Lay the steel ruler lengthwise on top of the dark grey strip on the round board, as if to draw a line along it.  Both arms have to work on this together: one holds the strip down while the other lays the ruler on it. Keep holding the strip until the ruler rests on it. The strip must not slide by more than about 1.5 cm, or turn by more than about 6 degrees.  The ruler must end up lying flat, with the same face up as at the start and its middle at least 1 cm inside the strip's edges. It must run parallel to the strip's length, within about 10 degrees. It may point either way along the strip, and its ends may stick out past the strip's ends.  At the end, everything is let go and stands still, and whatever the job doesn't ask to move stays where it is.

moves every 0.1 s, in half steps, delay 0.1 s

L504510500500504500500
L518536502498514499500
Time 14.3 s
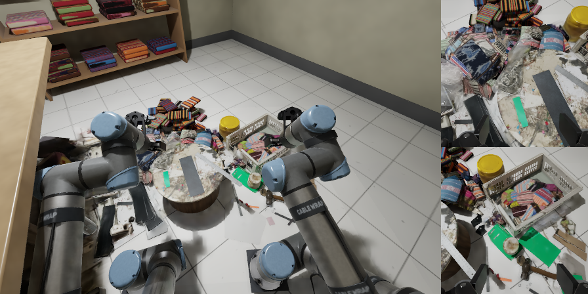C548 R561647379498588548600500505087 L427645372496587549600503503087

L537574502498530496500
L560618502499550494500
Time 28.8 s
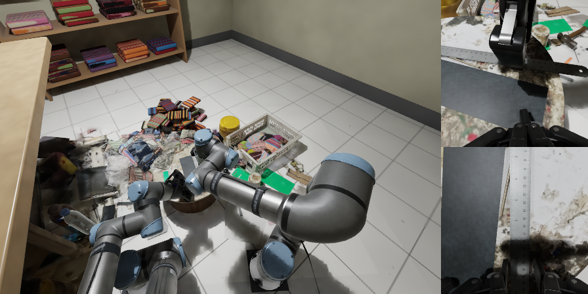C548 R482709376500600500588500547037 L464708360549577541564501423000

R497508501
R497506501
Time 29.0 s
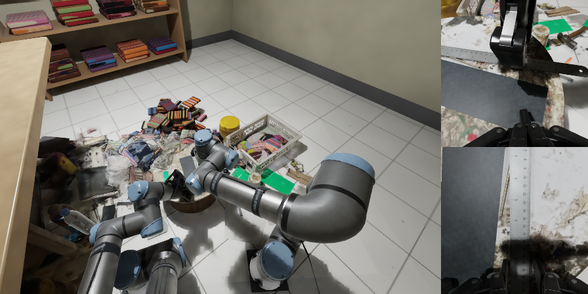C548 R482709376500600500588500547037 L464708360549577541564501423000

R497504501
hold
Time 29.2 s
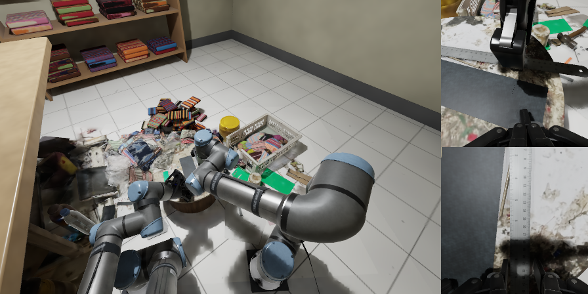C548 R482710376500600500588500547037 L464708360549577541564501423000

hold
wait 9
R500500500500500500463
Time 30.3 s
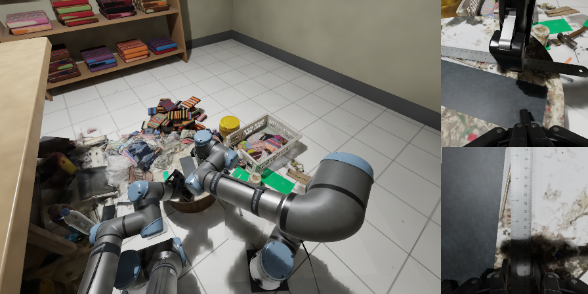C548 R482710376500600500588500547037 L464708360549577541564501423000

R500500500500500500463
R500500500500498500463
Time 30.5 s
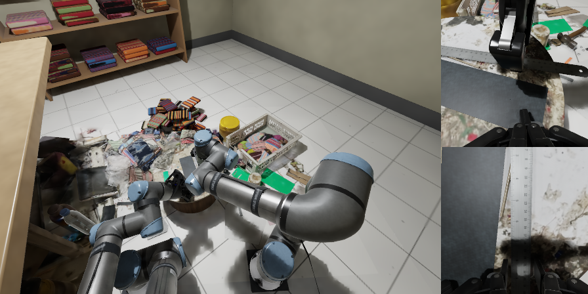C548 R482710376500600500588500547037 L464708360549577541564501423000

hold
R500500500500500500474
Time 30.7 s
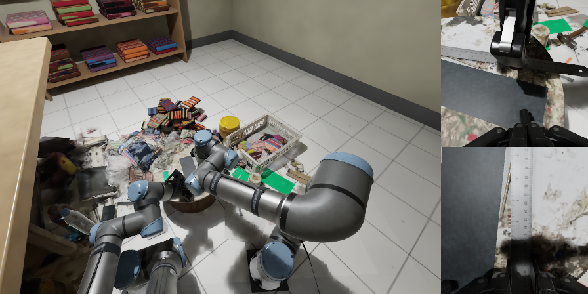C548 R482710376500600500588500547026 L464708360549577541564501423000

R500500500500500500475
R500500500500500500475
